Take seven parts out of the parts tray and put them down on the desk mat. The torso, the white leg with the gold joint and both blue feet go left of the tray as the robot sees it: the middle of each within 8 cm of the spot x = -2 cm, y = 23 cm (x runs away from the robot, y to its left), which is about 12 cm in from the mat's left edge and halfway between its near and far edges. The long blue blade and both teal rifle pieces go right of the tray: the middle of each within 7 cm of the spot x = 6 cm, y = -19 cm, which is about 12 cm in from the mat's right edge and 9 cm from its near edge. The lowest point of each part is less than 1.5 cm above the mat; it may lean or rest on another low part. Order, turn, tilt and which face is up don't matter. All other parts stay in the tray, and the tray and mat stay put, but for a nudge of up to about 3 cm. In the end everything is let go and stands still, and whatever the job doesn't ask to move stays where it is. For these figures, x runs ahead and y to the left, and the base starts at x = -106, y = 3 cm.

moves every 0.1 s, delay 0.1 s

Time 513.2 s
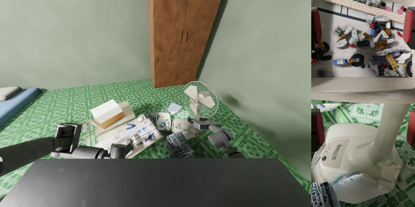C545 R607699390503568573600498498106e612633241 L425716329475581553576483562106e389612288 E500545

L509502507509491496500
L509502507509491496500
L508502507510491497500
L509502507510492498500
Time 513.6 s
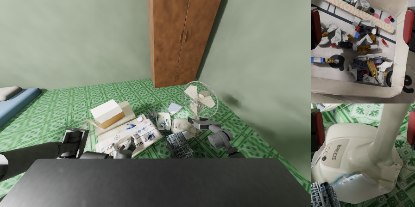C545 R607699390503568573600498498106e612633241 L429717332472575560566469569106e396617283 E500545

L509501508509492499500
L506505504505496499500
L503509500
L501508500
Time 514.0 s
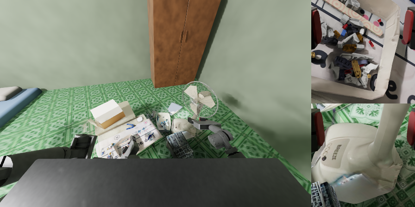C545 R607699390503568573600498498106e612633241 L433718334468569565559461571106e405621277 E500545

L500507500
L500507500
L500505500
L500503500
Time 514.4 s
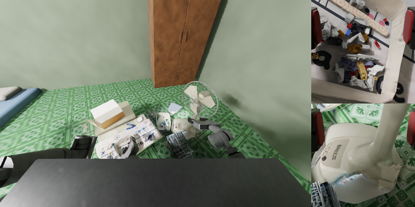C545 R607699390503568573600498498106e612633241 L431721334468569565559462571106e405621276 E500545

L498502502
L496501503
L497500502
L497500502
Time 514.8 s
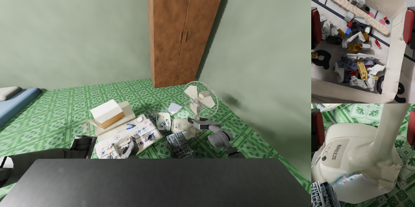C545 R607699390503568573600498498106e612633241 L431722335468569565559461570106e404621276 E500545

L497500503
L496500503
L497500502e496502497
L498500501e497502496
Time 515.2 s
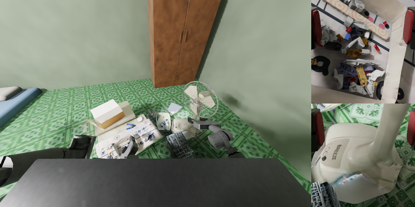C545 R607699390503568573600498498106e612633241 L430722336468569565559461571106e403621277 E500545

L498500502
L498500502
L497500502
L498500501
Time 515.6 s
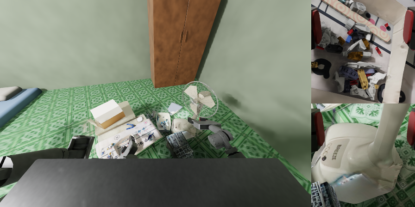C545 R607699390503568573600498498106e612633241 L428722336468569565559461571106e402621276 E500545

L498500501
L498500502
L497500502
L498500502
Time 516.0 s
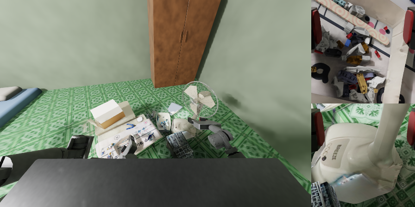C545 R607699390503568573600498498106e612633241 L427722337468569565559461570106e401621277 E500545

L498500502
L498500501
hold
hold
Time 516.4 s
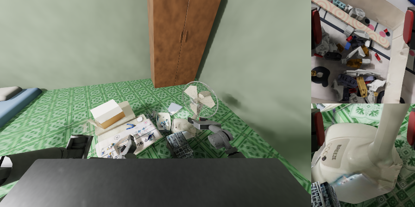C545 R607699390503568573600498498106e612633241 L427722338468569565559461570106e400621277 E500545

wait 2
L498500502
L496500504
L495500504
L494500504
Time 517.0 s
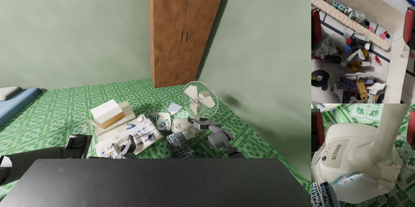C545 R607699390503568573600498498106e612633241 L425722339468569565559461570106e398620278 E500545

L494500504
L493500504
L494500504
L494500504
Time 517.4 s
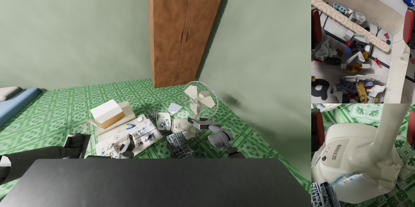C545 R607699390503568573600498498106e612633241 L423722341468569565559461570106e396620279 E500545

L496500503
L498500502
L500499500
L501497499
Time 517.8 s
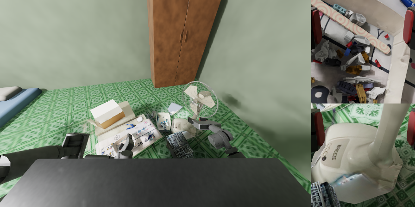C545 R607699390503568573600498498106e612633241 L422722342468569565559461570106e395619279 E500545

L503492498
L504488497
L503490498
L506495498500501499500
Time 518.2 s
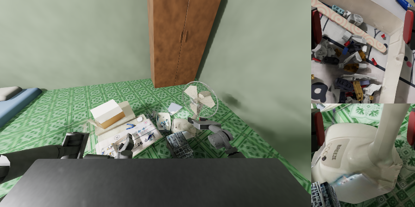C545 R607699390503568573600498498106e612633241 L422718341468569565559461570106e395619280 E500545

L511497496499503497500
L513497496499503497500
L512497496499503497500
L508499497499502498500
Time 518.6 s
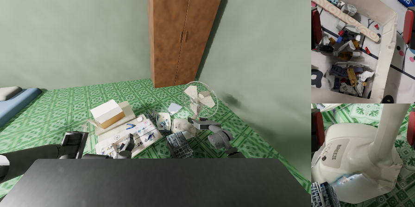C545 R607699390503568573600498498106e612633241 L428717339473571565560459569106e394618281 E500545

L507500498499502498500
L509500497499503498500
L509500497499503498500
L508500497498503498500
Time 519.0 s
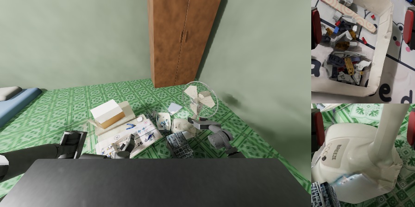C545 R607699390503568573600498498106e612633241 L431716338478573565561458567106e392617281 E500545

L507500498499503498500
L507501498499502498500e495501497
L506500499
L504500499499501499500
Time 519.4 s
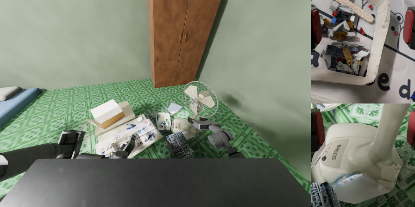C545 R607699390503568573600498498106e612633241 L434717337482575564562458566106e390617282 E500545

L504501499
L504502498499501499500
L505501498
L504501499499502499500
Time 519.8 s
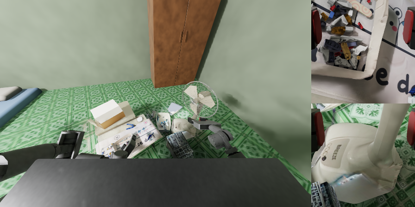C545 R607699390503568573600498498106e612633241 L436717336484575564563458566106e389617281 E500545

L503501499
L503501499
L503501499499501499500
L503501499
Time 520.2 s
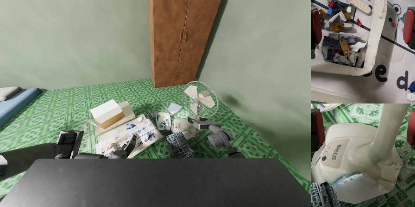C545 R607699390503568573600498498106e612633241 L437717336486576563563458565106e389617282 E500545

L504501498
L503500499499501499500
L503501499
L503502499
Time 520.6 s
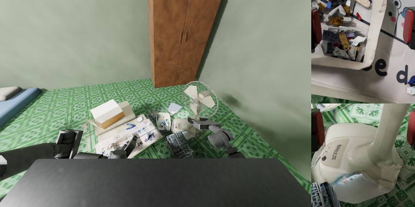C545 R607699390503568573600498498106e612633241 L439718335488577562564458565106e388616282 E500545

L503502499
L503502499
L502501499
hold
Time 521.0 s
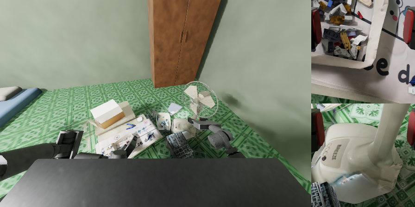C545 R607699390503568573600498498106e612633241 L439719335488577562564458565106e388616282 E500545

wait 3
L505501500494506498500
L509502500488511497500
L511503499487511496500
L512502499489511496500
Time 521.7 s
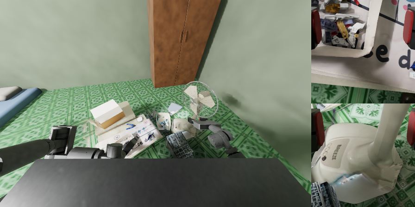C545 R607699390503568573600498498106e612633241 L443719335497584554569463562106e382611286 E500545

L508501498494506498500
L504500498498501499500
L505500495
L505500494
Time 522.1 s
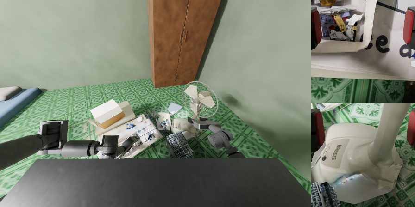C545 R607699390503568573600498498106e612633241 L445720334502588547573466560106e377606289 E500545

L505500493
L504501493
L504500493
L504500493
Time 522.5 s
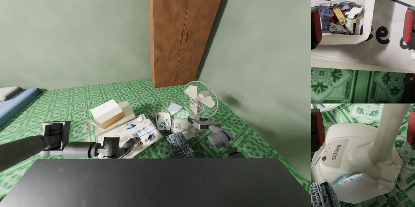C545 R607699390503568573600498498106e612633241 L447720332503588547573466560106e378607289 E500545

L504500494
L503500494
L503500495
L502500497
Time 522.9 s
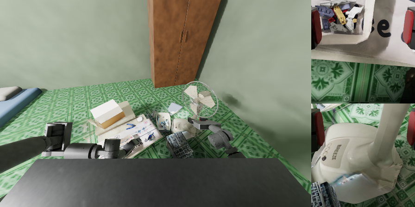C545 R607699390503568573600498498106e612633241 L449720329503588547573466560106e380608288 E500545

hold
L498499502
L496497504
L493495504501499502500
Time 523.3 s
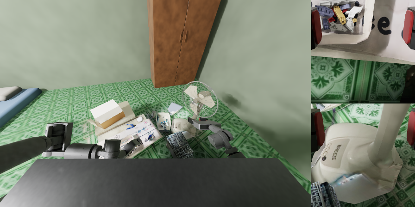C545 R607699390503568573600498498106e612633241 L449719328503588547573466560106e380608288 E500545

L490493505502499504500
L490494505503499504500
L490496501502499504500
L488498498500500505500
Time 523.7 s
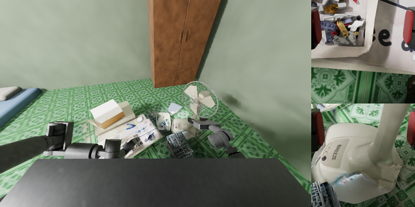C545 R607699390503568573600498498106e612633241 L445717331498587550573467560106e382608289 E500545

L486499496500500505500
L486500496500500505500
L492500498
L492500498500500502500
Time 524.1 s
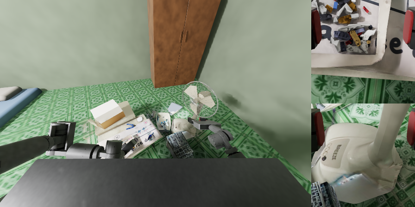C545 R607699390503568573600498498106e612633241 L440716329492586550575472560106e383609289 E500545

L489499497500500503500
L488499497500500504500
L490499497500500504500
L491500498500500503500
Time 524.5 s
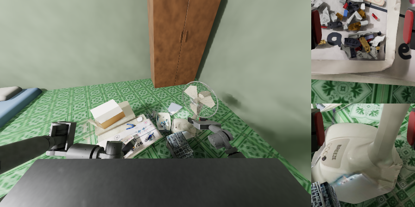C545 R607699390503568573600498498106e612633241 L436716328488586550576476560106e384609289 E500545

L492500498500500503500
L493500498
L493499499501500502500
L493500499501500503500
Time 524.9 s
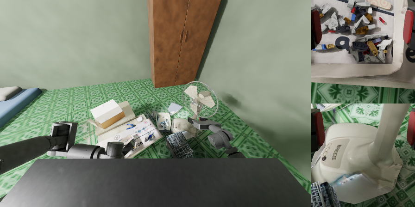C545 R607699390503568573600498498106e612633241 L433716327485585550577479560106e385609289 E500545

L495500498
L495500498
L495500499500500502500
L496499499
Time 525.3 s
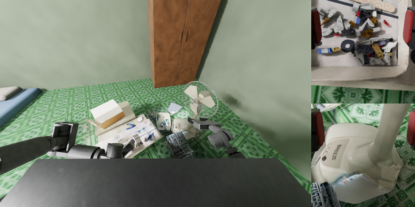C545 R607699390503568573600498498106e612633241 L431716327483585550578480559106e385609289 E500545

L495499499
L496500499500500501500
L496500499
L497500499500500501500
